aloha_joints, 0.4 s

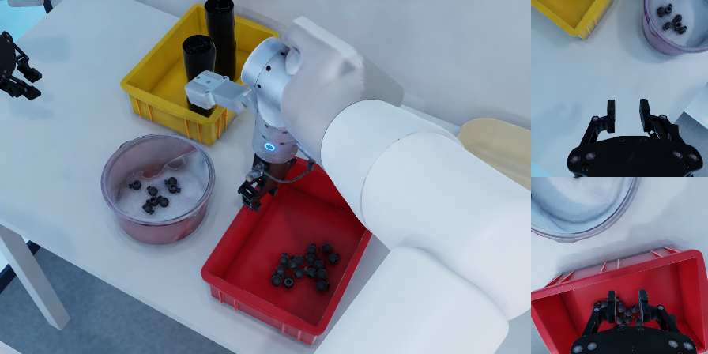R joints 111 10 -125 -76 78 48 35, 469 -5 110, 5 16 -99, 98 -19 2, 28. L joints -45 76 34 -99 -24 52 -70, 424 356 183, 30 -36 -88, -77 -64 0, 27. Camera 33 -265 853, 50 30 -81, 51 -86 0
[-0.789, 1.331, 0.600, -1.732, -0.415, 0.910, -1.220, 0.39, 1.932, 0.179, -2.187, -1.324, 1.355, 0.830, 0.616, 0.39]

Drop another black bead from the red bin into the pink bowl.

[-0.789, 1.331, 0.600, -1.732, -0.415, 0.910, -1.220, 0.39, 1.899, 0.269, -2.315, -1.307, 1.018, 0.671, 0.847, 0.39]
